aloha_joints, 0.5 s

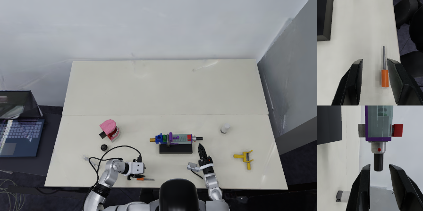R joints 16 -18 11 -26 -80 2 0, 288 -136 108, 98 21 -3, 1 9 100, 23. L joints -1 74 -3 -27 -25 13 -72, 179 137 82, -4 -68 -73, -100 7 -2, 31. Camera -9 57 1138, 45 0 -89, -2 -100 -1
[-0.019, 1.285, -0.049, -0.463, -0.431, 0.235, -1.255, 0.38, 0.273, -0.314, 0.200, -0.458, -1.394, 0.034, -0.001, 0.29]

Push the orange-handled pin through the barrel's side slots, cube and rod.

[0.178, 1.311, -0.032, -0.280, -0.351, -0.079, -1.250, 0.39, 0.274, -0.312, 0.201, -0.459, -1.394, 0.035, -0.001, 0.28]
